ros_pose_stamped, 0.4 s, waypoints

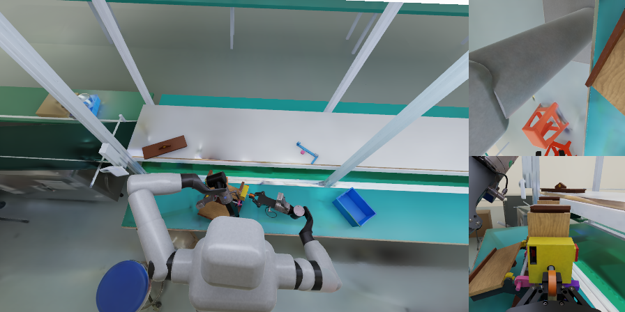R 355 -84 142, 29 96 3, 96 -29 0, 9. L 200 -16 189, -58 -42 -70, 79 -8 -61, 24. Camera 12 8 1196, 49 1 -87, 6 -100 2
right_pose: {position: {x: 0.3546, y: -0.0843, z: 0.1424}, orientation: {x: -0.562, y: -0.415, z: -0.575, w: 0.426}}
right_gripper: {position: 0.0089}
left_pose: {position: {x: 0.2001, y: -0.0157, z: 0.1892}, orientation: {x: -0.628, y: -0.676, z: 0.380, w: 0.074}}
left_gripper: {position: 0.0241}

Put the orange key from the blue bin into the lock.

right_pose: {position: {x: 0.3561, y: -0.0782, z: 0.1424}, orientation: {x: -0.562, y: -0.415, z: -0.574, w: 0.427}}
right_gripper: {position: 0.0000}
left_pose: {position: {x: 0.2000, y: -0.0158, z: 0.1892}, orientation: {x: -0.627, y: -0.676, z: 0.380, w: 0.074}}
left_gripper: {position: 0.0254}
